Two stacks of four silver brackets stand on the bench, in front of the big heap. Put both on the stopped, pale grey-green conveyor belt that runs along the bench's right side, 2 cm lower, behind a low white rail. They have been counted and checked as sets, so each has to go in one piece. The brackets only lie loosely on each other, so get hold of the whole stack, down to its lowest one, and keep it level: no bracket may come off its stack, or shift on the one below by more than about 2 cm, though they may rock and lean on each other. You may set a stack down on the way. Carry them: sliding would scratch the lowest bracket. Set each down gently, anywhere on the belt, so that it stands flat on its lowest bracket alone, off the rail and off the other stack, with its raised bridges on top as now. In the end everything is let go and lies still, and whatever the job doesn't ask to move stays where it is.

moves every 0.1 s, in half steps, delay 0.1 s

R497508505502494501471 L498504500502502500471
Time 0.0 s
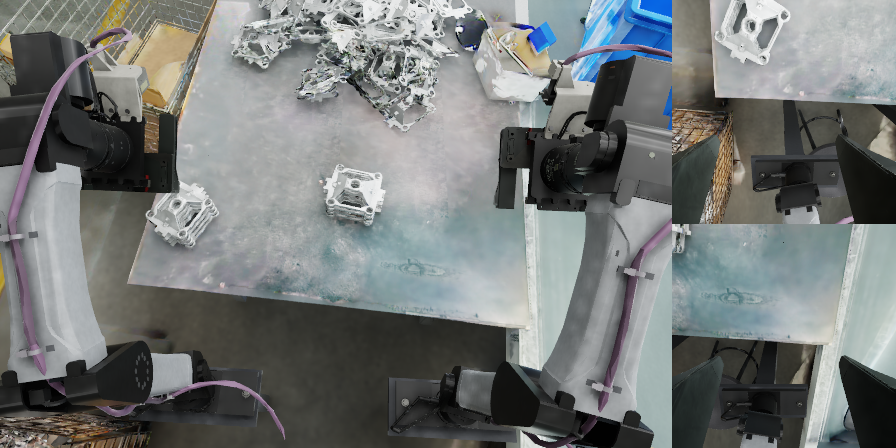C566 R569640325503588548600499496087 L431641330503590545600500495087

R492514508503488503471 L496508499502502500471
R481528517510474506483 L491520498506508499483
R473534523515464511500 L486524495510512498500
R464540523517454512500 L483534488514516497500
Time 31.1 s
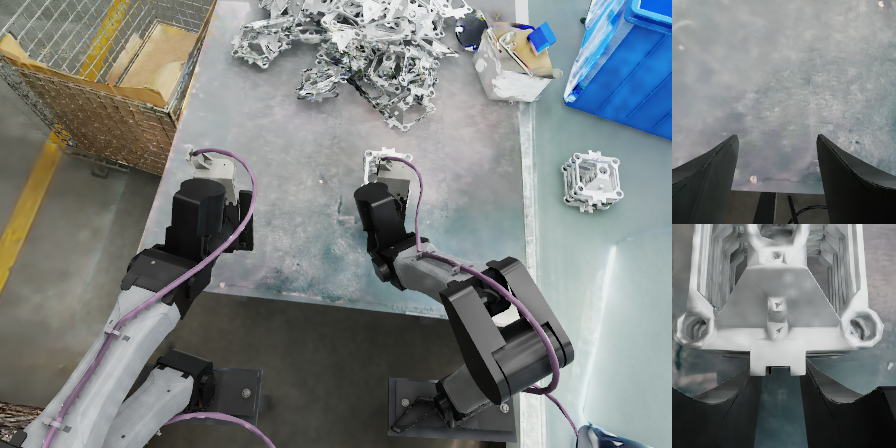C566 R526707354511554584599497489027 L453682332504566575600501494058

R500480508506504501490
R500494502
hold
hold
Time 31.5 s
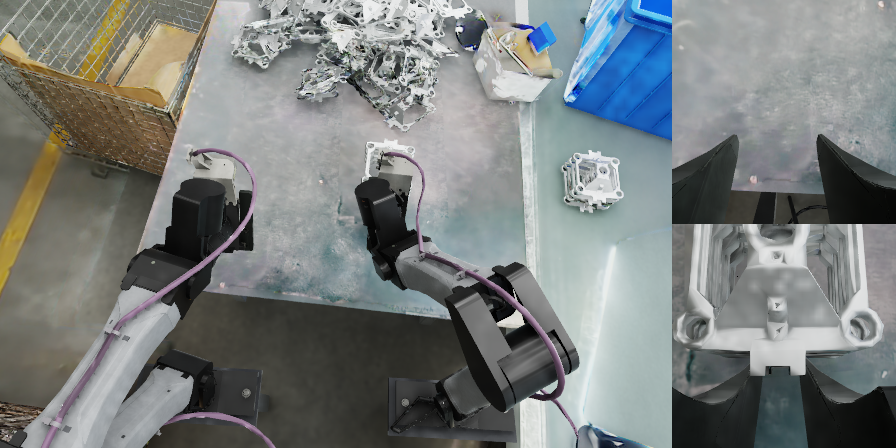C566 R526703356512551585599498487027 L453682332504566575600501494058

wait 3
R517500494
R534500488500504500490
R558502476498508500490
R581516462496510499490
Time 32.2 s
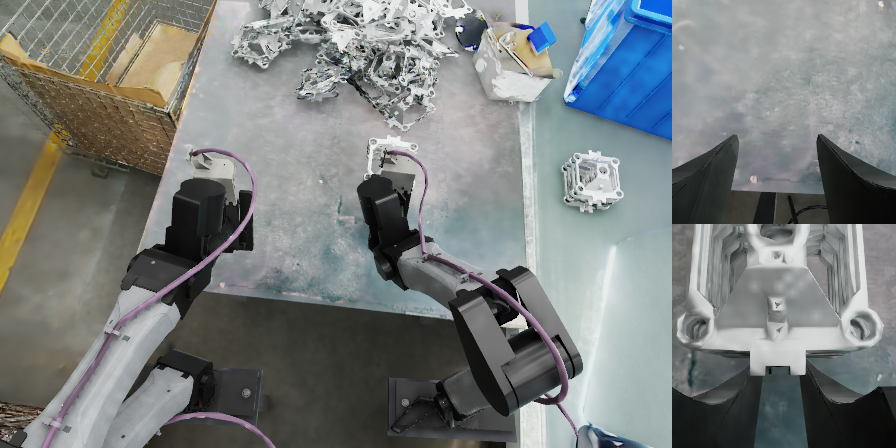C566 R527700356513548587599500485027 L453682332504566575600501494058

R594530453491510498490
R565534460489504496490
R558532459489502498490
R562530457489502498490
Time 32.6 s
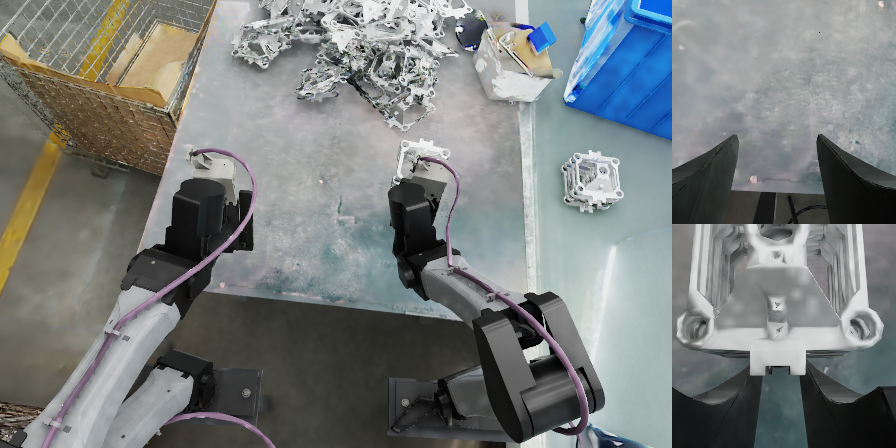C566 R540699353521547586597500477027 L453682332504566575600501494058

R581530450489506498490
R562530459491504498490
R560532459490502500490
R562534457490500500490
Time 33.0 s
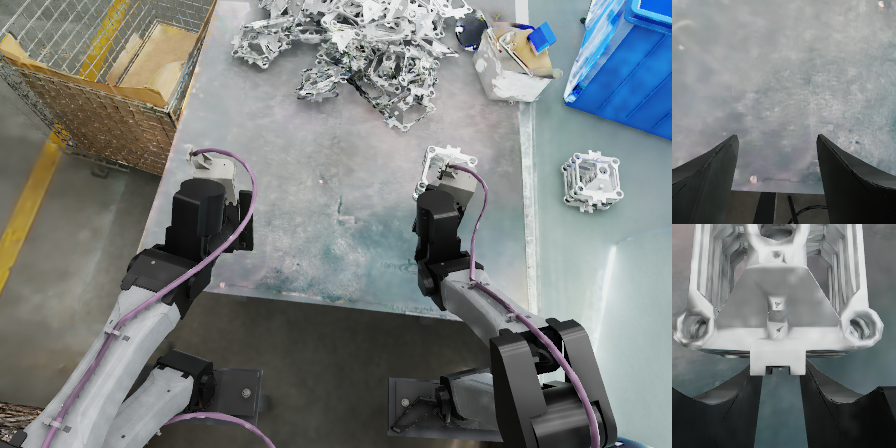C566 R552699349527546584595500470027 L453682332504566575600501494058

R577534451490504500490
R554532458490500500490
R550532459488498501490
R554534458488498503490
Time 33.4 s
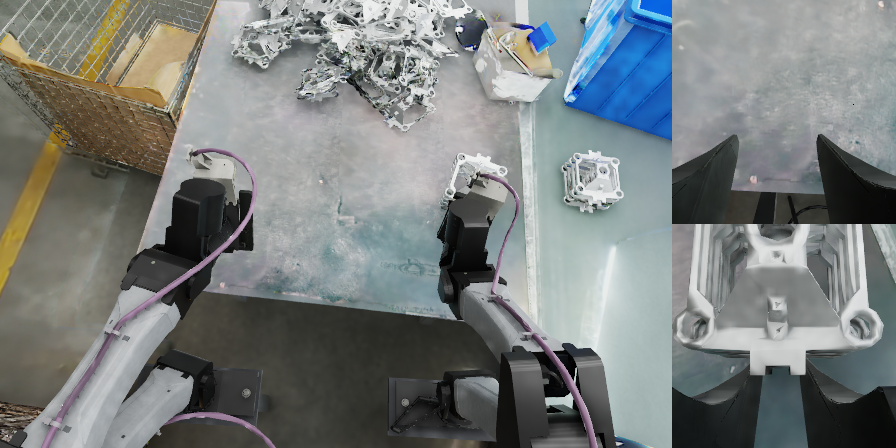C566 R565699345533546583593500463027 L453682332504566575600501494058

R569536451488502503490
R547538456488498503490
R544538459488496503490
R546536458489496505490
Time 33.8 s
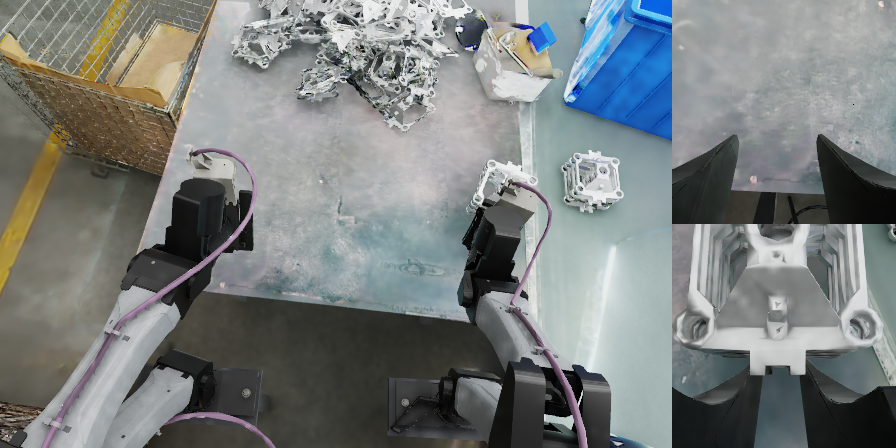C566 R577698340539546580590499457027 L453682332504566575600501494058

R559536455489500505490
R540534462491496504490
R536536463491494504490
R541536464491494506490
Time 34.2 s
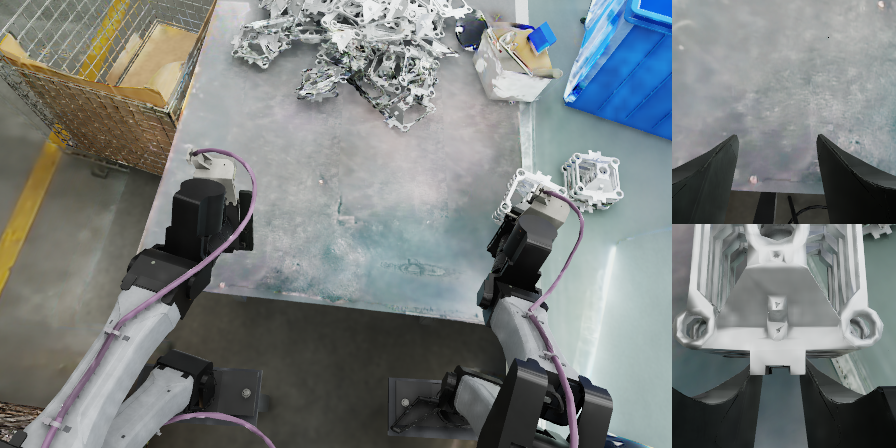C566 R589699336544547577587498451027 L453682332504566575600501494058

R554534458493498506490
R535534467492496508490
R532536472492494508490
R539538472492494510490
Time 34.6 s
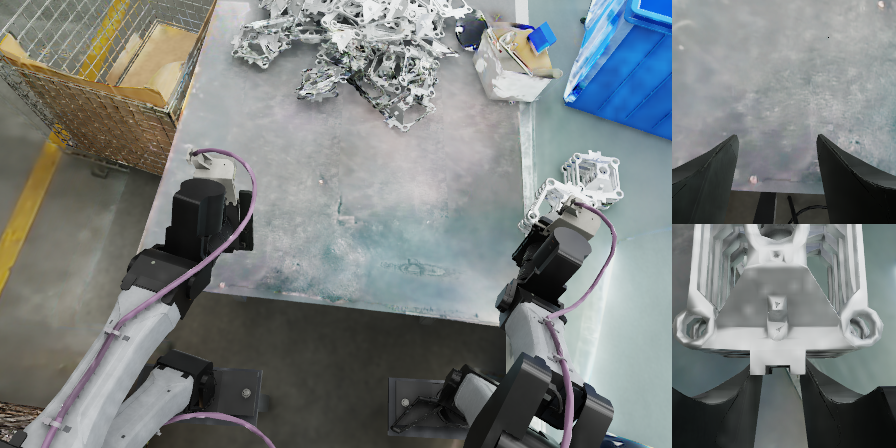C566 R601698330550546574583498445027 L453682332504566575600501494058

R557534470494498510490
R541524484496494507490
R543512492499492506490
R550510492501492506490
